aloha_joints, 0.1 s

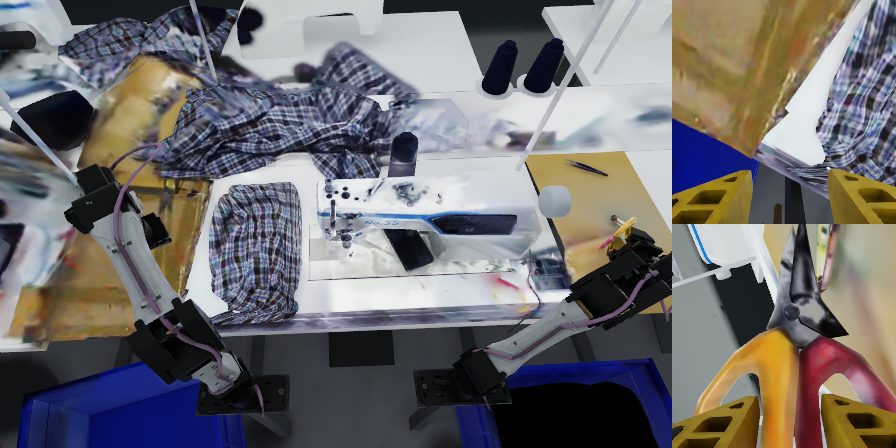R joints -67 137 84 29 -50 85, 341 -729 77, 94 -24 -25, -18 29 -94, 31. L joints 34 85 95 -80 1 3, 258 421 260, 28 17 -95, 51 -86 0, 40. Camera -174 21 976, 55 0 -84, -3 -100 -2
[0.588, 1.492, 1.657, -1.401, 0.017, 0.060, 0.42, -1.177, 2.384, 1.467, 0.512, -0.876, 1.490, 0.33]

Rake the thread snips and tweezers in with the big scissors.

[0.588, 1.492, 1.657, -1.401, 0.017, 0.060, 0.41, -1.202, 2.338, 1.386, 0.496, -0.911, 1.482, 0.00]
